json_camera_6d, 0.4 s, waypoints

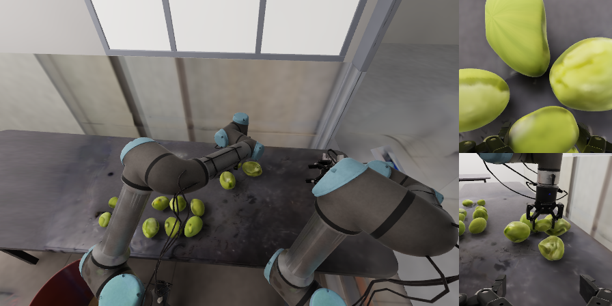R 368 97 971, -82 9 57, 38 -66 65, 87. L 43 63 1167, -3 73 68, 20 -66 72, 77. Camera 949, 1 -70 -71
{"right": {"position": [0.368, 0.097, 0.971], "rotation": [-0.432, -0.746, -0.507, 0.382, -0.661, 0.646], "gripper": 0.087}, "left": {"position": [0.043, 0.063, 1.167], "rotation": [-0.978, -0.164, 0.127, 0.205, -0.665, 0.718], "gripper": 0.077}}

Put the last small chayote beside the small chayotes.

{"right": {"position": [0.368, 0.097, 0.971], "rotation": [-0.432, -0.746, -0.508, 0.381, -0.661, 0.646], "gripper": 0.087}, "left": {"position": [-0.106, 0.069, 1.095], "rotation": [-0.996, -0.075, 0.045, 0.084, -0.687, 0.722], "gripper": 0.036}}
